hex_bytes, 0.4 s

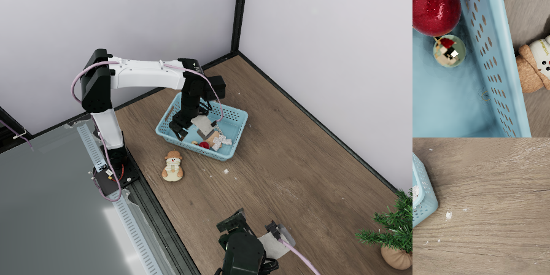R 108 591 125, 34 60 72, 59 46 -67, 94. L -60 710 478, -10 99 -11, -59 -15 -80, 87. Camera 832, 0 84 54, 100 0 0

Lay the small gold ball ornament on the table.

8008008008008008000008006FB81D7DB80E7140F6
